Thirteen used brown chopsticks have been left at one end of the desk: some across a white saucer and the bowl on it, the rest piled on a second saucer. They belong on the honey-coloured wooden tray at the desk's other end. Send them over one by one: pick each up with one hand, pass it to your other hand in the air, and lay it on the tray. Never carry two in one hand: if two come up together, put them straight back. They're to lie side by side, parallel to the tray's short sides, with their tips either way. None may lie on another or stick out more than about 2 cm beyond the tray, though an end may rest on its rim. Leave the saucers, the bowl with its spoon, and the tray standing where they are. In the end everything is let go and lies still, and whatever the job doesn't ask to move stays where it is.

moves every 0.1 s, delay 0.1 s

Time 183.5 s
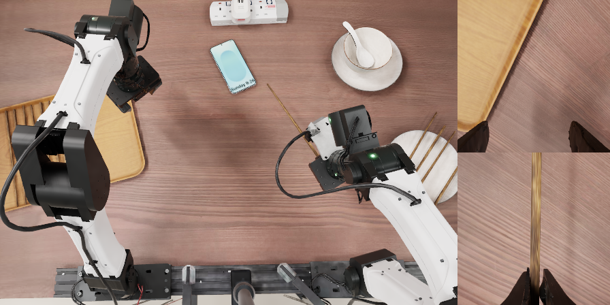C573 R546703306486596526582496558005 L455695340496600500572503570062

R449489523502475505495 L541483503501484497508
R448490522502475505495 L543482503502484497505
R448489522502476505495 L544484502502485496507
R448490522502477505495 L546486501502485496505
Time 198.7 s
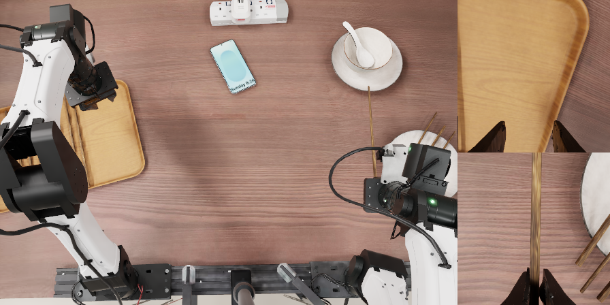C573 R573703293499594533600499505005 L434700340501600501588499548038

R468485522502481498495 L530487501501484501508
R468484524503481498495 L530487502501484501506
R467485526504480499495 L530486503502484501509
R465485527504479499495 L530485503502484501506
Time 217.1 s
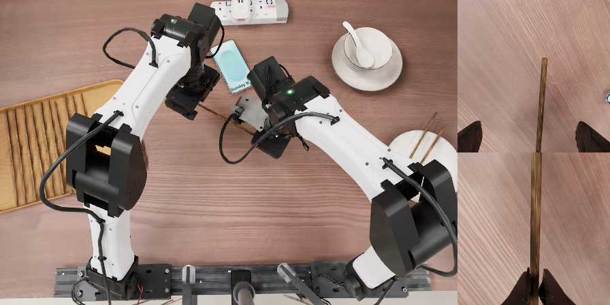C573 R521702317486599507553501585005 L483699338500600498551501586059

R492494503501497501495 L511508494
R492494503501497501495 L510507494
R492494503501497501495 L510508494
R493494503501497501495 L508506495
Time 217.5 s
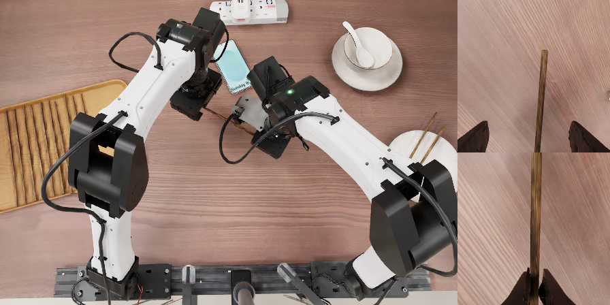C573 R521702317486599508552501585005 L485701337500600498551501586059

R494495503 L506504495
R496497502 L505502496
R497498501 L505502496
R497498501 L505502497
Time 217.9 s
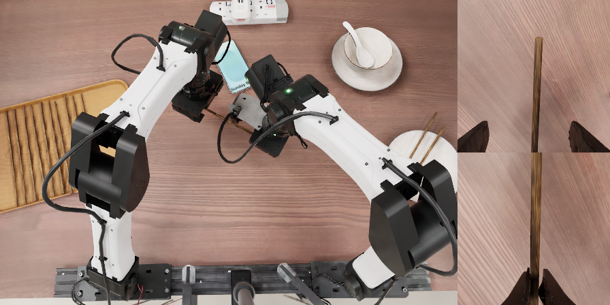C573 R520701318485599508551500586005 L485701337500600498551501586059

R498498501 L505502497
R498498501 L505502497
R498498501 L505502497
R498498501 L505502497
R498498501 L505502497
R498498501 L505502497
R498499501 L505502497
L505502497
L503501498
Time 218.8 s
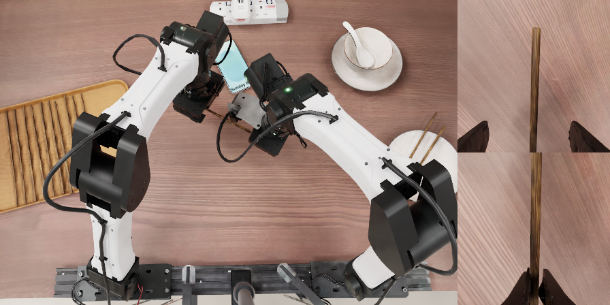C573 R519700318485599508550500586005 L486701336500600498550502586059

L501500498
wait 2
L500502499
L500504499
L501505499
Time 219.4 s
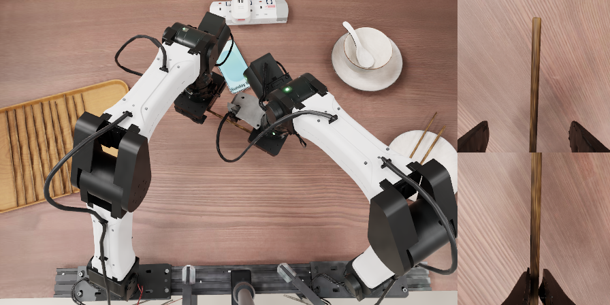C573 R519700318485599508550501586005 L486702336500600498550502587059

L501504500
L500503500500500500460
L500502499500500500460
L500501499500500500463
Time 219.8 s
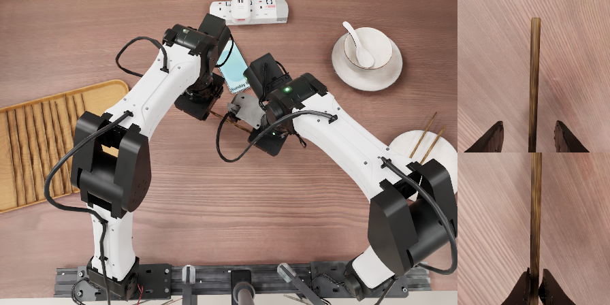C573 R519700318485599508550501587005 L486703336500600498550502587012

L500500500500500500480
hold
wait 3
R501500500500501499519
R501499500500501499519
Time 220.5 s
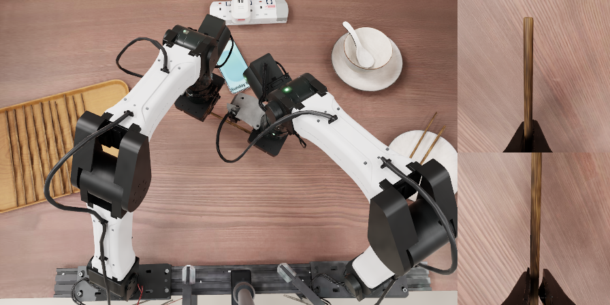C573 R519700318485599508550501587009 L486703336500600498550502587004

R503493499500501500514 L497500502
R506487498 L493500505
R516485493501505500500 L484500509
R526484490502509501500 L478500512
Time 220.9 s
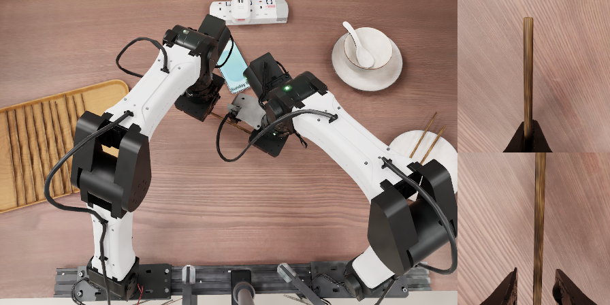C573 R520698317485599506550502586022 L485704337500600497549502587004

R536487484503516502500 L469500514500504500497
R545495478502522502500 L466499515501507500497
R545503476501526501500 L466499512501511500497
R542506479501528501500 L466500509501513500497
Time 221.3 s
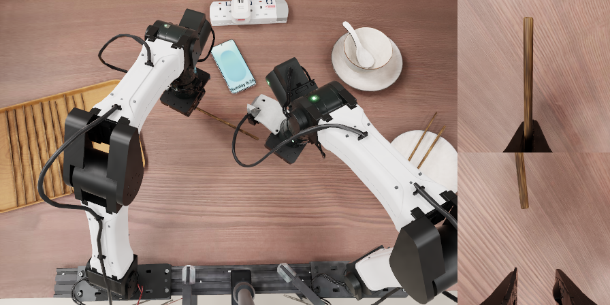C573 R532695310485598511566502575022 L475704340500600497552503585004

R540506481502529501500 L465501505501515500497
R540506482502529501500 L463501502501516500497
R539506483502529501500 L463499501502517500497
R538507483502529500500 L463495502503518499497
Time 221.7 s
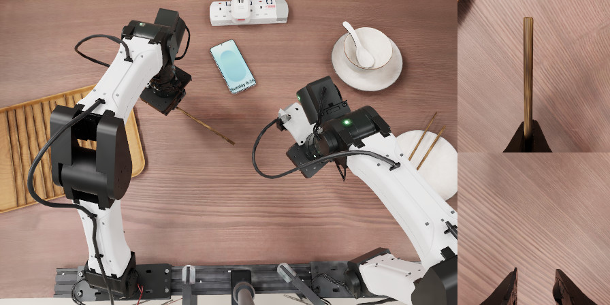C573 R541695306486598516581502558022 L465708340500600494560505580004

R537508483502529500505 L464491502504519499497
R537509483502530500505 L464488503505520499497
R537509483503530500500 L465486503505520499497
R537509483503530499500 L465486503505520499497
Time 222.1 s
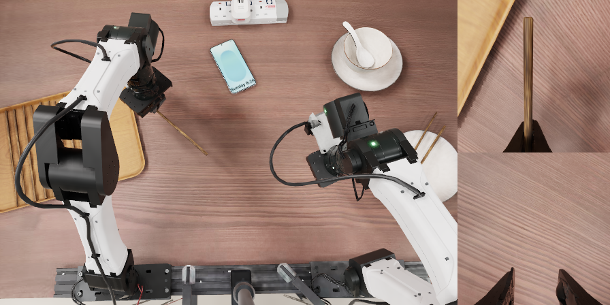C573 R552696301491597523595502530027 L453710340500600492573505568004

R537509483502530499500 L464487503505520499497
R537509482502530499500 L464488502505520500497
R537510480501529498500 L464488502506520500497
R537511479501529498500 L464488502506520500497
